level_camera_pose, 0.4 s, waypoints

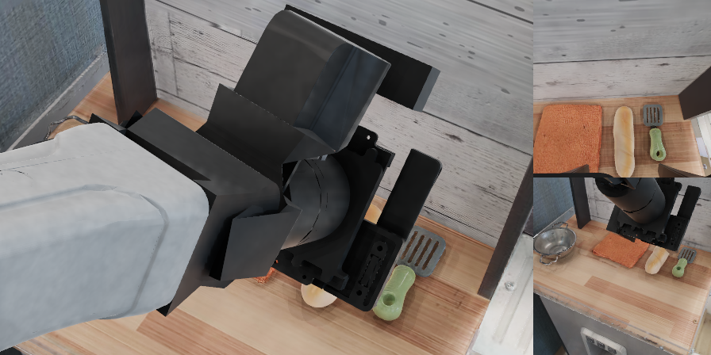R 36 527 328, 36 74 57, 85 0 -53, 74. Camera 600, 0 81 59, 100 0 0
R509632332536574557585500447074

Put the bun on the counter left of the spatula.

R509626332538571559585500447074
